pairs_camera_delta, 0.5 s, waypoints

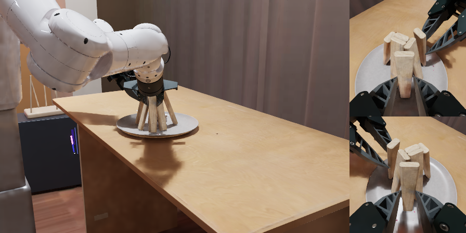R -66 -39 1145, 2 51 86, 100 0 -2, 24. L -108 -60 1220, 60 79 -14, -52 24 -82, 24. Camera 370, -1 -96 -27

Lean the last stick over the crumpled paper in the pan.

R: position x=+0 y=+2 z=+4 rotation rx=-0.1 ry=-0.2 rz=+0.0 grip=-24 | L: position x=+3 y=+5 z=-1 rotation rx=+0.0 ry=+0.1 rz=+0.0 grip=-24
